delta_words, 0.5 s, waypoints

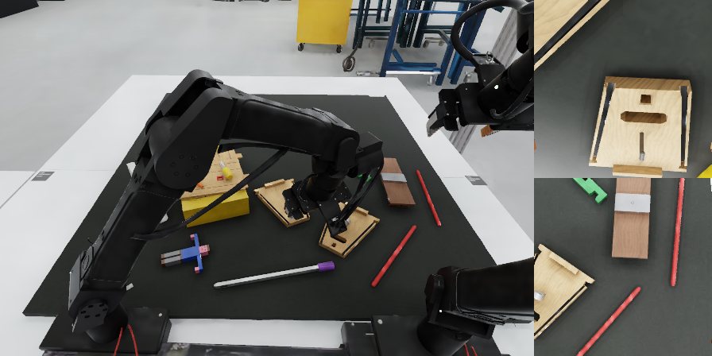R 335 264 436, 1 85 53, 100 0 -2, 90. L 101 490 469, -8 93 35, -91 7 -41, 90. Camera 563, 0 65 76, 100 0 0

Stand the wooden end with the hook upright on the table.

L left 15 down 18 away 3 cw 1 tipleft 5
